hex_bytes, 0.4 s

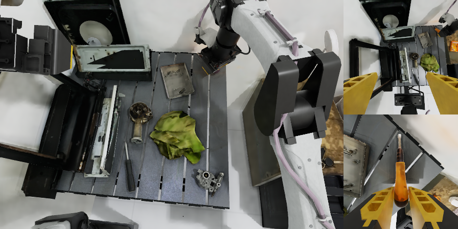R 110 532 435, -11 99 13, 83 2 55, 26. L -236 242 233, 7 87 49, 99 0 -13, 94. Camera 560, -5 89 45, 100 5 0

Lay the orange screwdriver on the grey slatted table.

81B7DD8828047FA7E3FFF800800800800800800000
